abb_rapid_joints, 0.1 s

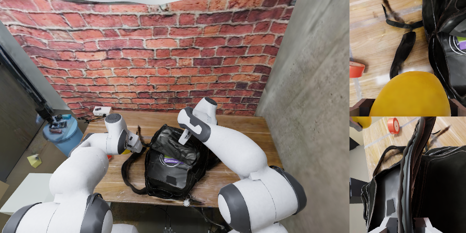R joints 28 1 -13 -123 29 119 -21, 495 -47 317, -14 41 -90, 89 -35 -29, 15. L joints 6 -14 -2 -147 0 134 64, 433 276 271, 2 1 -100, -27 -96 -1, 65. Camera -47 -3 1146, 64 1 -77, 3 -100 1
T_ROB_R: MoveAbsJ [28.5,1.1,-13.3,-123.1,29.4,119.0,-21.2], vmax, fine, tool0;
T_ROB_R: g_MoveTo 15.0;
T_ROB_L: MoveAbsJ [5.5,-14.0,-2.1,-146.6,-0.3,133.7,64.2], vmax, fine, tool0;
T_ROB_L: g_MoveTo 65.1;

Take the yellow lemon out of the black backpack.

T_ROB_R: g_MoveTo 13.8;
T_ROB_L: MoveAbsJ [5.5,-14.8,-1.3,-146.4,-0.7,131.6,66.6], vmax, fine, tool0;
T_ROB_L: g_MoveTo 61.0;
